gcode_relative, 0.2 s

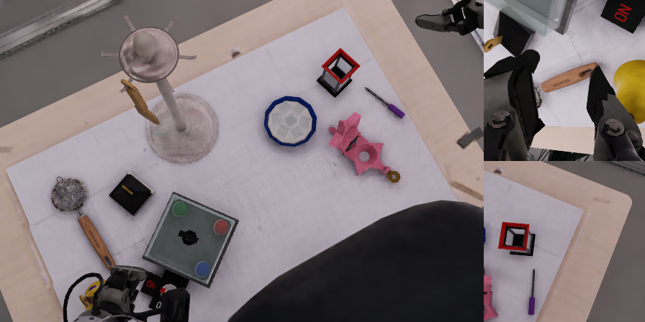R 459 -441 313, 75 31 -58, 40 -91 3, 121. L 286 198 132, 37 -34 -87, -74 46 -49, 30. Camera 195 35 1134, 19 -10 -98, -45 -89 0

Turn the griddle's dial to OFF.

T2 G91 G1 X-15.6 Y-4.1 Z-8.4 A1.6 B0.1 C-3.7 S30.2
